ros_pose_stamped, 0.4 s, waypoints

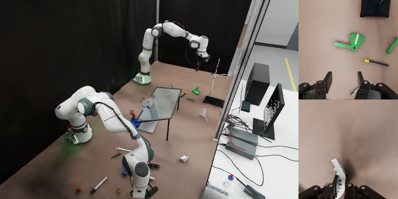R 653 -682 18, -14 11 -98, -40 -92 -5, 15. L 597 635 281, -5 1 -100, 3 -100 -2, 51. Camera 954 -1103 1122, -39 70 -60, 88 48 0
right_pose: {position: {x: 0.6535, y: -0.6820, z: 0.0184}, orientation: {x: -0.976, y: 0.200, z: 0.079, w: 0.040}}
right_gripper: {position: 0.0145}
left_pose: {position: {x: 0.5975, y: 0.6348, z: 0.2809}, orientation: {x: -1.000, y: -0.018, z: 0.024, w: 0.008}}
left_gripper: {position: 0.0512}

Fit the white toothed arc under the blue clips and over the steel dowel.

right_pose: {position: {x: 0.6121, y: -0.6056, z: 0.1335}, orientation: {x: -0.954, y: 0.238, z: 0.143, w: 0.116}}
right_gripper: {position: 0.0000}
left_pose: {position: {x: 0.5441, y: 0.4913, z: 0.3414}, orientation: {x: -0.999, y: -0.034, z: -0.025, w: -0.024}}
left_gripper: {position: 0.0427}
